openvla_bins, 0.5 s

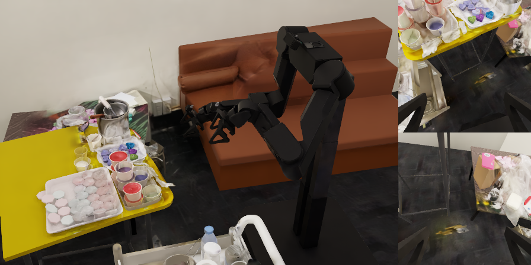R -74 -19 2283, -83 51 24, -19 -65 73, 99. L 52 7 1842, -73 54 42, 5 -56 82, 99. Base. Camera 1216, 0 -83 -56

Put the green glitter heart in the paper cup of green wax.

128 128 128 128 128 128 253 128 128 128 128 128 128 253 148 128 124
